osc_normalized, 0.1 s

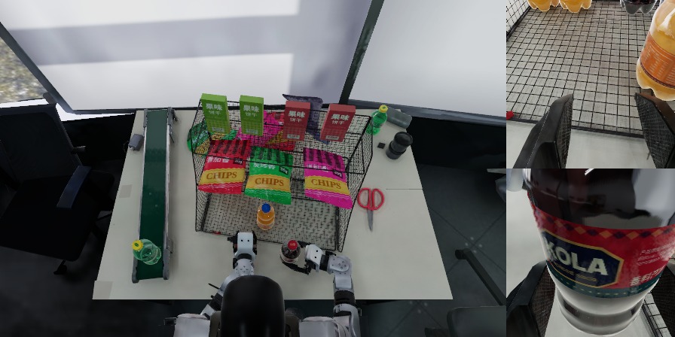R 241 -101 77, 29 93 -21, 95 -30 -1, 61. L 317 40 57, 90 2 -45, 0 -100 -4, 44. Camera -4 -15 1108, 48 3 -88, 2 -100 -2

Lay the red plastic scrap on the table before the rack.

[0.000, 0.000, -0.002, 0.000, 0.000, 0.000, 0.50, -0.005, 0.010, -0.003, -0.001, 0.021, 0.035, 0.12]
